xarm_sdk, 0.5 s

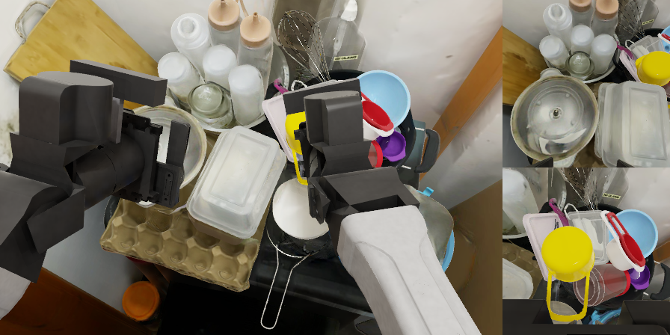R 447 -37 211, 74 8 -67, 32 -92 24, 21. L 332 199 283, 75 0 -67, -2 -100 -1, 73. Camera 125 -6 729, 48 15 -86, 28 -96 -1
right.set_servo_cartesian([447.2, -37.4, 210.7, 160.1, -44.7, 33.3])
right.set_gripper_position(241)
left.set_servo_cartesian([331.8, 199.0, 283.0, -178.9, -48.2, -1.7])
left.set_gripper_position(843)

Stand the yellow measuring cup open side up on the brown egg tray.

right.set_servo_cartesian([450.7, -38.2, 193.4, 159.2, -43.5, 33.7])
right.set_gripper_position(235)
left.set_gripper_position(850)
